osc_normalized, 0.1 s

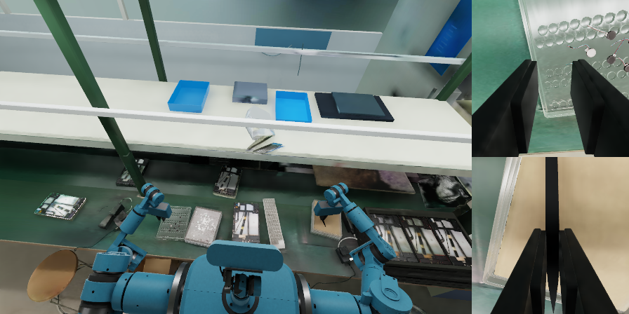R 529 -462 84, 0 0 -100, 19 -98 0, 7. L 434 464 86, 0 0 -100, -13 -99 0, 20. Camera -111 16 1252, 67 4 -74, 8 -100 2

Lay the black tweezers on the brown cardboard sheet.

[0.045, -0.082, -0.017, -0.001, 0.004, -0.045, 0.93, 0.000, 0.000, 0.000, 0.000, 0.000, 0.000, 0.46]
